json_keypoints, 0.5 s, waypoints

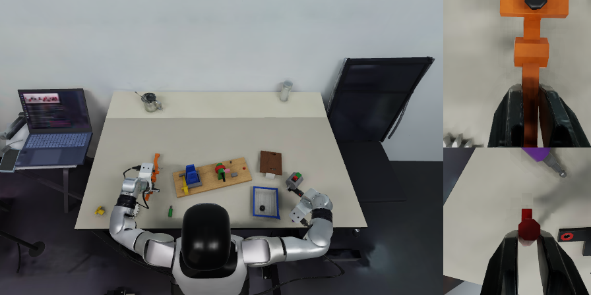R 228 -390 58, 19 -20 -96, 75 66 1, 14. L 330 261 42, 45 -6 -89, -13 -99 0, 12. Camera -180 -18 1068, 57 -2 -82, 0 -100 2
{"right": {"points": [205.0, -366.3, 173.4, 214.9, -401.1, 57.7, 240.3, -379.1, 58.1]}, "left": {"points": [275.4, 268.2, 148.5, 327.6, 245.4, 41.7, 331.6, 277.0, 41.7]}}

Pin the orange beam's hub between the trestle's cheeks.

{"right": {"points": [173.1, -311.9, 212.1, 211.1, -314.4, 97.9, 224.2, -300.4, 103.7]}, "left": {"points": [288.1, 249.9, 207.6, 336.5, 220.2, 101.4, 343.9, 238.7, 101.5]}}
